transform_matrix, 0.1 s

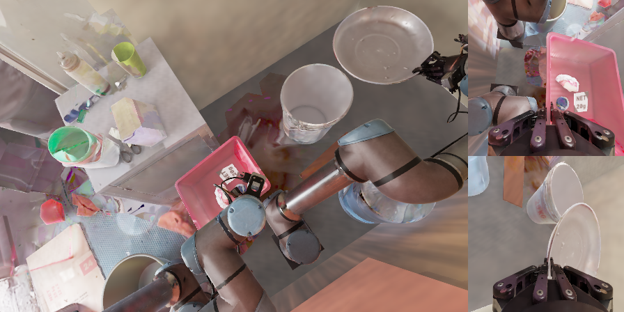R 293 -968 439, 61 6 -79, 77 16 61, 6. L 215 -141 527, 18 -1 -98, 98 10 18, 9. Camera 125 -167 1299, 31 -3 -95, -52 -84 -14
right matrix: -0.161 0.773 0.613 0.293 0.986 0.158 0.059 -0.968 -0.051 0.614 -0.788 0.439; gripper: 0.006
left matrix: -0.095 0.979 0.179 0.215 0.995 0.098 -0.009 -0.141 -0.027 0.177 -0.984 0.527; gripper: 0.009

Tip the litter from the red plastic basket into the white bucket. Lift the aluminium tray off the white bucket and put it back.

right matrix: 0.014 0.784 0.621 0.272 0.998 0.025 -0.054 -1.025 -0.058 0.620 -0.782 0.436; gripper: 0.000
left matrix: -0.124 0.985 0.122 0.222 0.988 0.134 -0.072 -0.249 -0.087 0.111 -0.990 0.577; gripper: 0.000
